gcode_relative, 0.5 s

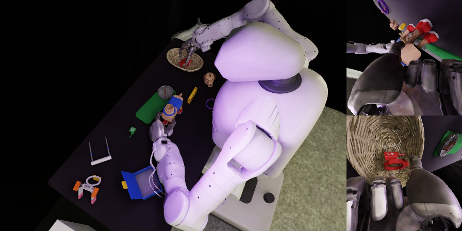R 526 -353 48, -9 29 -95, -75 61 26, 74, tips -59 -52 202, -57 -141 202, -26 -77 96, -5 -81 91, 14 -87 80. L 380 82 73, 7 -87 -49, 100 8 0, 55, tips -48 64 200, -49 131 199, -22 72 103, -2 75 100, 16 82 87. Camera 62 534 1045, 27 -43 -86, -85 -53 0

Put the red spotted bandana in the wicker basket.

T1 G91 G1 X3.6 Y-11.4 Z40.4 A0.0 B0.0 C0.0 S76.6
T1 M100 (index) -0.4 -0.9 -0.1
T2 G91 G1 X0.0 Y0.0 Z0.0 A0.0 B0.0 C0.0 S39.2
